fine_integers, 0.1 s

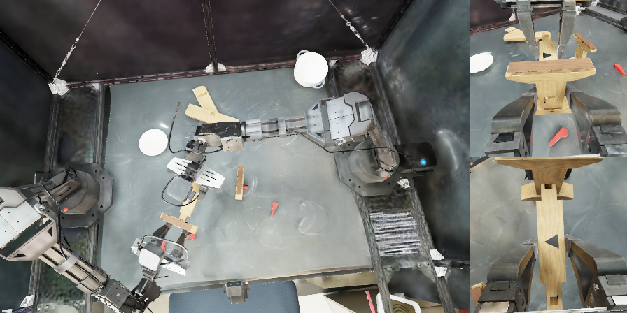R -67 95 131, -49 28 -83, 48 88 1, 32. L -143 137 136, 83 -45 -34, -47 -88 1, 33. Camera -222 -22 923, 31 -2 -95, -10 -99 -2
-6666,9535,13069,-6263,-24809,-2066,3160,-14318,13714,13575,22859,-5712,16088,3346

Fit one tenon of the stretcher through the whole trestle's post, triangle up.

-6696,9546,13031,-6268,-24798,-2057,0,-13511,13142,13453,22849,-5642,16100,0
